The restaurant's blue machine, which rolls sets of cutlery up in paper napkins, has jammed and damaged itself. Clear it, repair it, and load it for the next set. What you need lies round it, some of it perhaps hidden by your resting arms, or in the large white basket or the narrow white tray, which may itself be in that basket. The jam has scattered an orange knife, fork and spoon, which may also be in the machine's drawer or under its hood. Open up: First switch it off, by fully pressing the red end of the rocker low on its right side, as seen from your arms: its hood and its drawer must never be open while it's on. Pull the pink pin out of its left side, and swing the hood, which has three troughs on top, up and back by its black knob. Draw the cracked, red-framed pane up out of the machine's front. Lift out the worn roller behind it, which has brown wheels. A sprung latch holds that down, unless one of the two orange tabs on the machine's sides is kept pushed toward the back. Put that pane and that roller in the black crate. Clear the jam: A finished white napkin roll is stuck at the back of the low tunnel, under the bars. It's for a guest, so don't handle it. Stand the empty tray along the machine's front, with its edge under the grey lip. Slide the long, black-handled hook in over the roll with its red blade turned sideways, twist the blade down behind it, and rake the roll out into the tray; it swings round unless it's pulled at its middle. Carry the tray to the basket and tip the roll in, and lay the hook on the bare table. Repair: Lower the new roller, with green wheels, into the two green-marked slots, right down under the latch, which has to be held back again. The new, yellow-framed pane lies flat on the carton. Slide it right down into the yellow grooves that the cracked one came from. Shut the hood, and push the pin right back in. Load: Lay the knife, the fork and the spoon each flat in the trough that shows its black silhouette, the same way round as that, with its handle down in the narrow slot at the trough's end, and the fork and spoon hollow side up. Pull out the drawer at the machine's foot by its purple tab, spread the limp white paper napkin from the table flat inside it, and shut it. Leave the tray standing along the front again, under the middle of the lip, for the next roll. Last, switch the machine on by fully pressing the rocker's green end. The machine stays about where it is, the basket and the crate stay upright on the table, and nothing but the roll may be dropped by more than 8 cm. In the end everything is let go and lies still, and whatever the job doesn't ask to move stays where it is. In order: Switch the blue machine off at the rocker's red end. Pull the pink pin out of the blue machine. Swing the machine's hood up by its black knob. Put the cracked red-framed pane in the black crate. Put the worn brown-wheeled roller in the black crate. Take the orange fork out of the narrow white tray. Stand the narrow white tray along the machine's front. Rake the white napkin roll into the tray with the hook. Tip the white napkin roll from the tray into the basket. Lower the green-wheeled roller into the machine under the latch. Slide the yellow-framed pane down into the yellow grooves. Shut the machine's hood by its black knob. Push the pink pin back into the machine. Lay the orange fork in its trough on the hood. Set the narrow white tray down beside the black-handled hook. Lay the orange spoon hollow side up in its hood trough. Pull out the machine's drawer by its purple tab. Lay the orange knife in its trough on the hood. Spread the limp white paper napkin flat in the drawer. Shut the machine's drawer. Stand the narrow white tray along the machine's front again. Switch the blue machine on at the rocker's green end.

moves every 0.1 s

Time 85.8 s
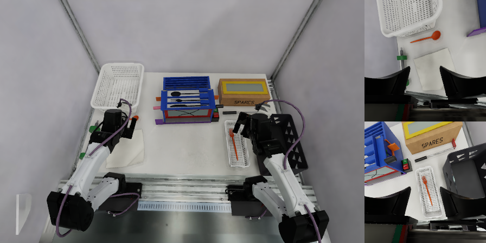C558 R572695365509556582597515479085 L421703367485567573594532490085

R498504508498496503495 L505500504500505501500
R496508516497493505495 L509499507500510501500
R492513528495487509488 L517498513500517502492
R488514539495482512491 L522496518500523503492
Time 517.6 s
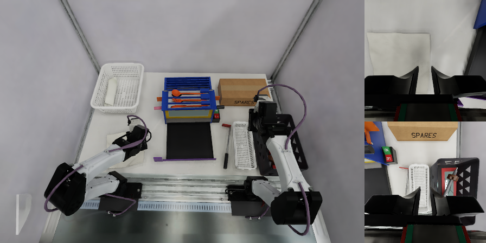C558 R584696368513571569599488494025 L442729357485576563598502521034

L504513499
L504511500
L503512500
L503510499
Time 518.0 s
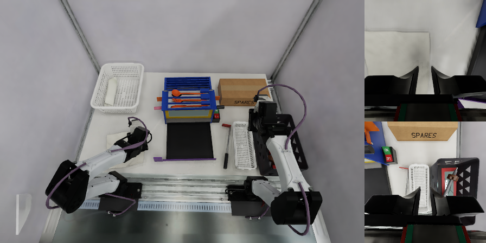C558 R584696368513571569599488494025 L442733357486576564598501521034

L503510499
L503510500
L502512499
L502511499
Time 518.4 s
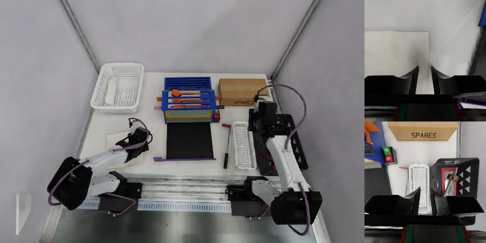C558 R584696368513571569599488494025 L442735357486576564598500521034

L502507499
L502505498
L501506496
L501506496
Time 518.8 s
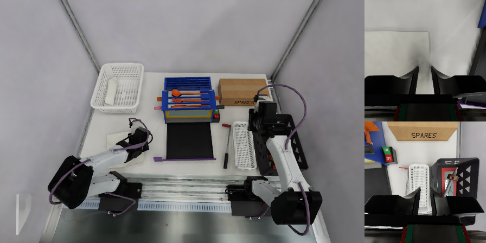C558 R584696368513571569599488494025 L443735358486575565598500521034

L501506496
L501505495
L501505495
L501505495
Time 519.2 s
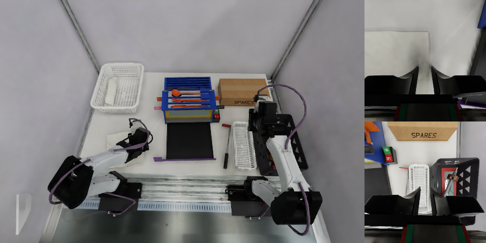C558 R584696368513571569599488494025 L443735358486574565598500521034

L501505495498502500466
L501505495498502500466
L502505495498502500479
L500506493497502501493
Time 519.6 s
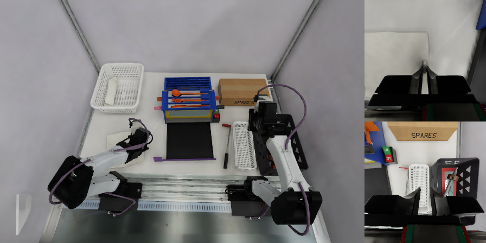C558 R584696368513571569599488494025 L443735359486573566598499521008

L500506493497502501493
L500506493497502501493
L500505494497502501493
L499505494497501501493
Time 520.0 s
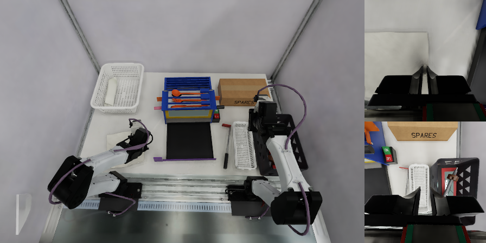C558 R584696368513571569599488494025 L443735359486573567598499521008

L502501496497501501493
L506498498497501501493
L510494500497502501493
L514490503497503500493
L519486508497507499493
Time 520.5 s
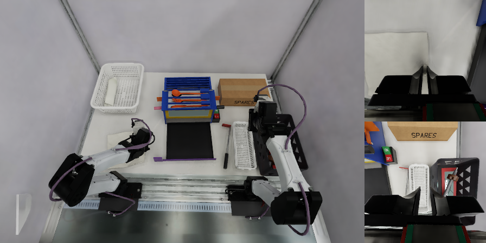C558 R584696368513571569599488494025 L444735358485574565598503518008

L524481514499510498493
L528477519500511497493
L532473522503512497493
L532472523504509497493
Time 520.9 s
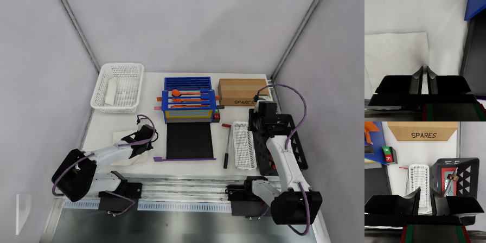C558 R584696368513571569599488494025 L451733359493578562600503508008

L530473520505505498493
L525476518505502498493
L518479516506500498493
L514479516506498498493
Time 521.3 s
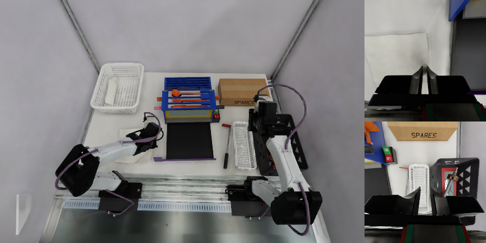C558 R584696368513571569599488494025 L457732360497579561600503501008

L513479516506497497493
L514477518507496497493
L514477519508496497493
L514477518508496497493
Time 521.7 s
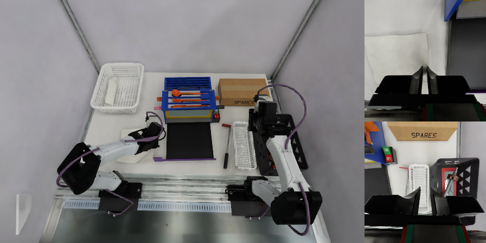C558 R584696368513571569599488494025 L459731360497579561600503500008

L513477518507496497493
L511478518507495497493
L508479518508495498493
L506480517508495498493
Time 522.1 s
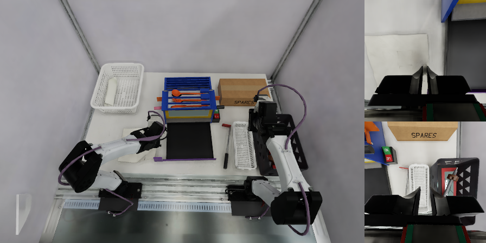C558 R584696368513571569599488494025 L461730361497579561600503501008

L505480517508496498493
L505480518508496497493
L505480518508496497493
L505482516507496497493
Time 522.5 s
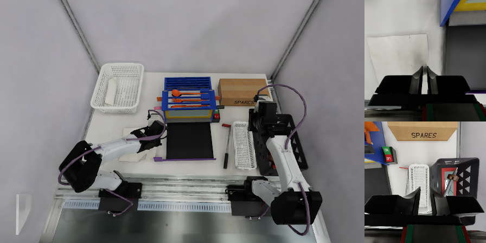C558 R584696368513571569599488494025 L462728362497578562600503502008

L503487511505497498493
L501493506503498498493
L500497503
hold
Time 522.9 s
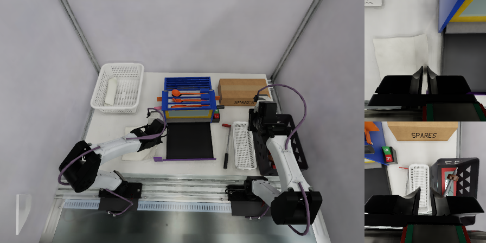C558 R584696368513571569599488494025 L463726365496576565600502504008

hold
hold
hold
hold
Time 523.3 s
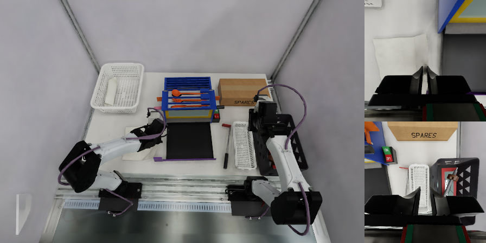C558 R584696368513571569599488494025 L463725365496575566600501504008

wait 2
L500502499
L500502499
L499502499
L507502499
L514501500
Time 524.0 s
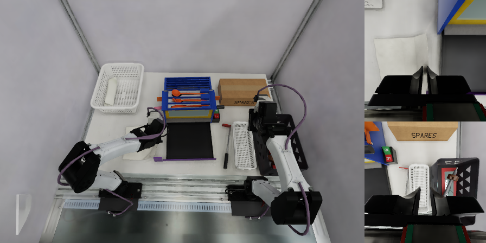C558 R584696368513571569599488494025 L463725365497575566600500505008

L526500501
L535500502
L539499501
L536501499499499503493
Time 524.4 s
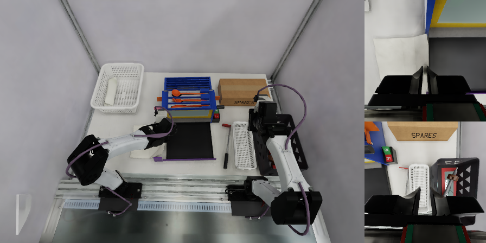C558 R584696368513571569599488494025 L475724367500575567600498503008

L534502499499498504493
L533503498499498504493
L534505498498498504493
L534506497498498504493
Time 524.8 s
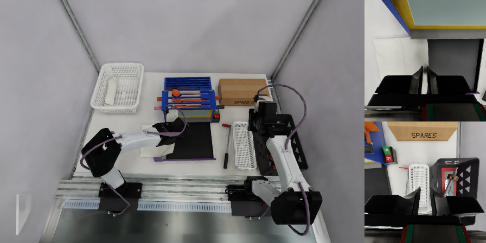C558 R584696368513571569599488494025 L486723368500574567600497503008

L534506497499498505493
L534507496499498505493
L533507495499498505493
L533508496499498505493
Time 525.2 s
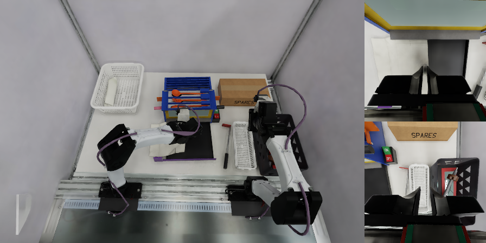C558 R584696368513571569599488494025 L499724369501575567600497503008

L533508496499499506493
L532509496499499506493
L530510495499499506493
L527511494499499506493
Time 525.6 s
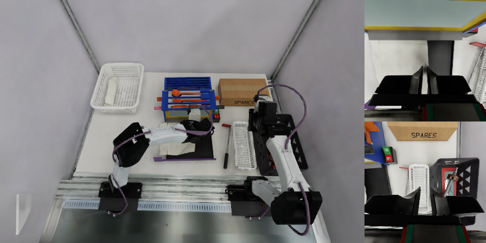C558 R584696368513571569599488494025 L512724370501575567600496503008

L523512493499499507493
L521513493499499507493
L518515493499499507493
L517516494499499507493
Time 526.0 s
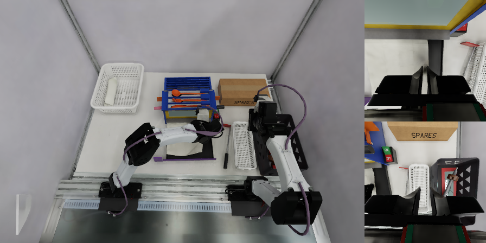C558 R584696368513571569599488494025 L523727370501575566600496504008

L515516494499499507493
L513515494500499507493
L509513493500500507493
L506513492500500507493
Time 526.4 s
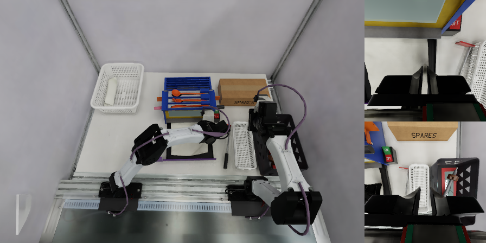C558 R584696368513571569599488494025 L530729371500575566600496504008

L504512493500500507493
L503512493500500506493
L502512493500500507493
L500511493500500507493
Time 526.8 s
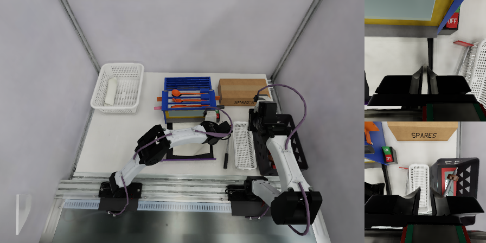C558 R584696368513571569599488494025 L532730371500575566600496505008

L499513494500500506493
L496515493500500506493
L495514493500500506493
L495514493500500506493
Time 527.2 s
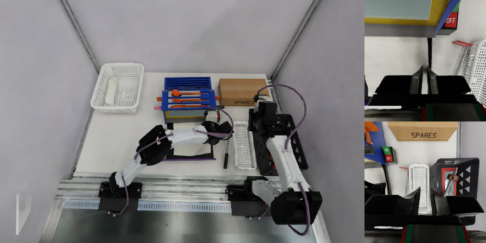C558 R584696368513571569599488494025 L533731371500575566600496505008

L495513493500501507493
L495513493500501507493
L495512493500501506493
L495511493500501506493
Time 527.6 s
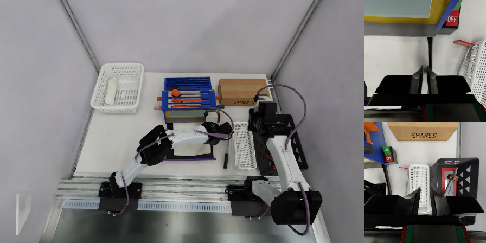C558 R584696368513571569599488494025 L533732370499575566600497505008

L495510494500501506493
L495507496500500505493
L495504498500500503493
L495503498
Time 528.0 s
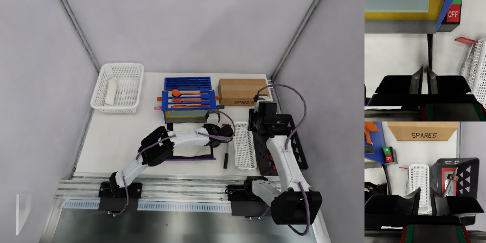C558 R584696368513571569599488494025 L533733369497574567600500504008

L495503499
L495503499
L496503499
L496503499
L497503499
L497503498
L497503498
L497503498
L497503498
L498503498
L498503498499500501514
L498503498499500501513
L498503498499500501512
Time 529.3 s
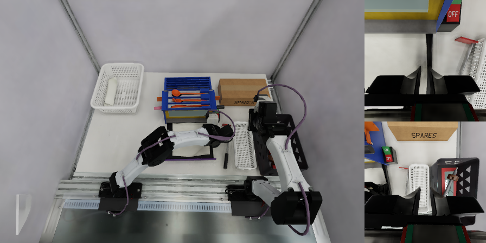C558 R584696368513571569599488494025 L533733369497574567600500504020

L497503498
L497503498
L498502498
L498502498
L498502498
L497502498
L498494498
L498485498
L494474496
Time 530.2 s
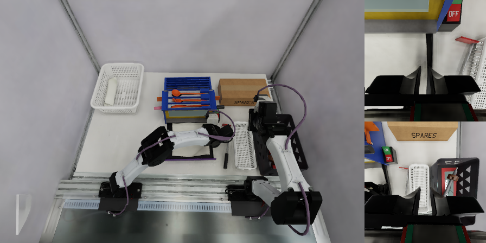C558 R584696368513571569599488494025 L532733369496574567600501504020

L490464494
L486455489498501499500
L482446486498502496500
L489446490500502492500
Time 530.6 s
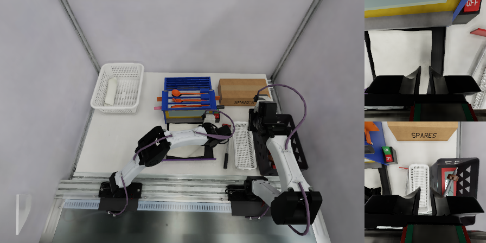C558 R584696368513571569599488494025 L524729365490577563599510503020

L487449488498505491500
L484459485496507492500
L477467480493510494500
L488470486495509493500
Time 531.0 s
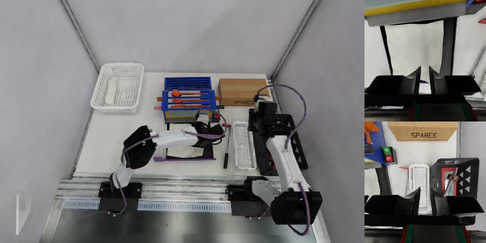C558 R584696368513571569599488494025 L514722357492581557599512498021

L489468488495509492493
L487469488494509492493
L478471484492510494494
L486471490494509493500
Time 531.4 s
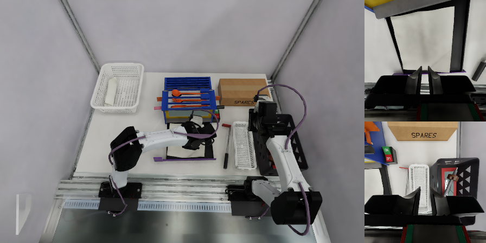C558 R584696368513571569599488494025 L505719351494586550599513489014

L486473489494509492500
L483478486493510493500
L475481481492511494500
L485480487494509493500
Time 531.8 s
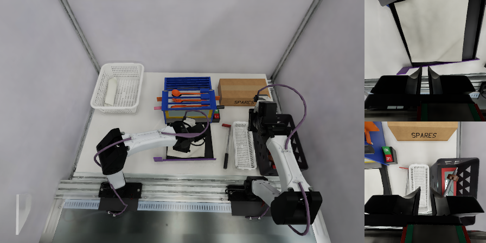C558 R584696368513571569599488494025 L496717346496590543598513482014

L486481487494510492495
L484486486493511493495
L476491481492512494500
L485488487494510493500
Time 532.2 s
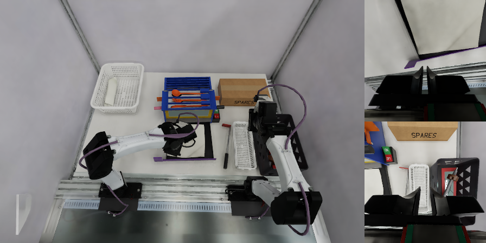C558 R584696368513571569599488494025 L485716339498595533595512472007

L487489487494510492500
L486493487494510493500
L477498482492511494500
L486495488494509493500
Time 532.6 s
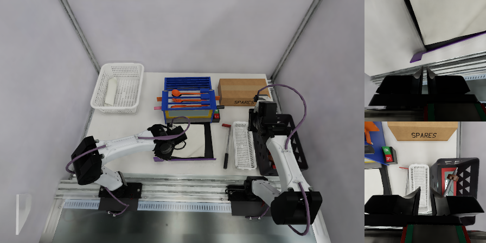C558 R584696368513571569599488494025 L475718332499597523593510464007

R494507496 L488497488494510493493
R488513493 L488503488494510493493
R486516491 L486507487494510494500
R480521488 L495509493497508492500
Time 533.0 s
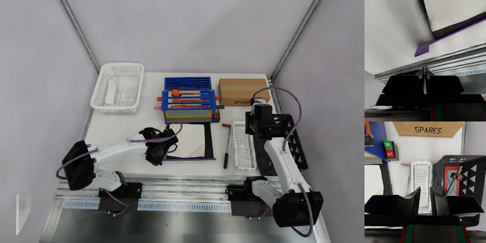C558 R580699367512573568599487496025 L467721327498599515590508458000

R479522488503503501500 L507508501500506490500
R477523487503504501500 L514510506502504490500
R486516491503505501500 L518506510503503489500
R490511495503506501500 L521504512504502489500
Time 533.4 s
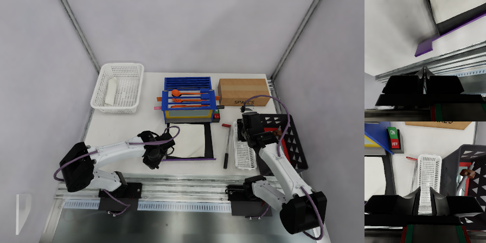C558 R572706362509573567599488499025 L463725324497599511589508454000

R493509497504506501500 L521503512504502489500
R492511495503505501500 L521503512504501490500
R492511495503505501500 L520503511504501490500
R495508496503505501500 L520502511504501490500
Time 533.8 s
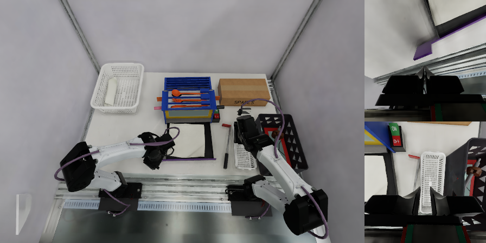C558 R569709360510573568599489498025 L463728324498599512589507454000

R496507498503505500500 L519501511504501491500
R497506498502504500500 L520500511503501491500
R497506498502504500500 L520499512503501491500
R497507497502504500500 L519500511503501491500
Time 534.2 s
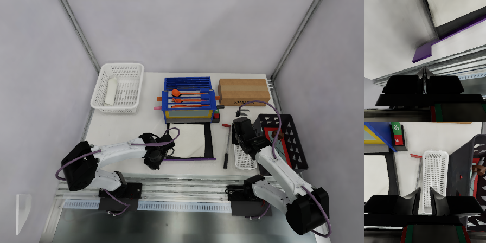C558 R567711359510572569599489496025 L464730324499599512589507454000

R498508497501504500500 L518499511504501491500
R500506498501503499500 L518498511504501491500
R503503499501503499500 L519496511504501491500
R503503500501503499500 L519495511504501491500
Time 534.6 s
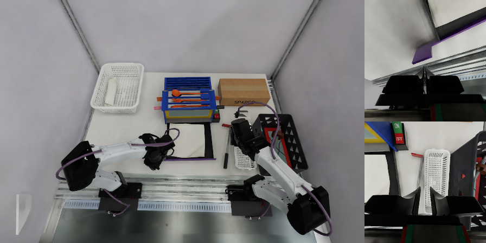C558 R566712359510572569599490496025 L464731324499599512589507454000

R503503499501503499500 L519495511504501491500
R503503499501503499500 L518495511503501491500
R503503499 L517495510503501492500
R502501500 L514495508503501493500
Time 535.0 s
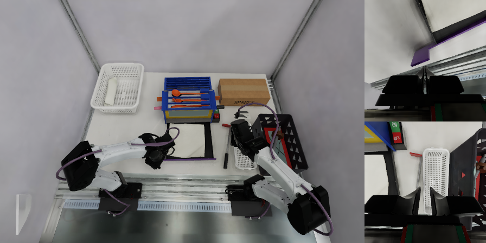C558 R566713358512571569599489494025 L466731326503599513589504454000

L511495506502501495500
L508495504502500497500
L505495503
L503495502
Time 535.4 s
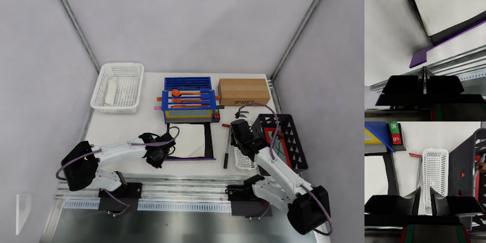C558 R567713359513571569599489493025 L468730327506599514588502453000

L502497501
L500498500
hold
hold
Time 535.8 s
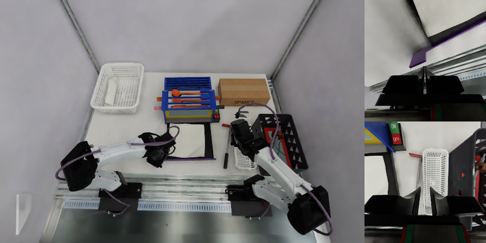C558 R567713359513571569599489493025 L468730327507599515588501453000

hold
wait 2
R489503500499499501500
R478505500
R465509501498498502500
